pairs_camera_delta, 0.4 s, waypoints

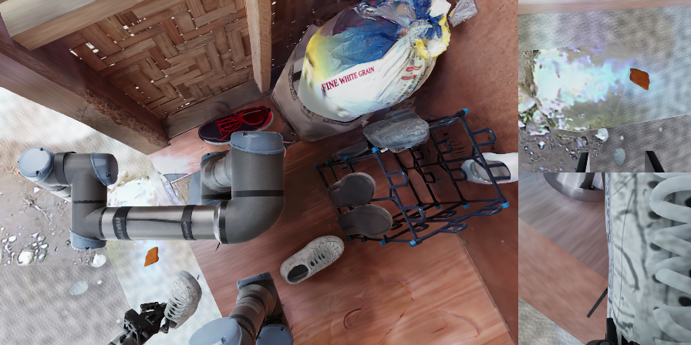R -297 442 1226, 56 -40 72, 80 49 -35, 5. L -502 82 1090, -4 33 94, 37 88 -30, 43. Camera 1368, 0 -7 -100

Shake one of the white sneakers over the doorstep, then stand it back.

R: position x=-50 y=-28 z=+92 rotation rx=+28.6 ry=+19.1 rz=+1.3 grip=-5 | L: position x=+1 y=+0 z=+0 rotation rx=+0.1 ry=+0.1 rz=+0.2 grip=+1
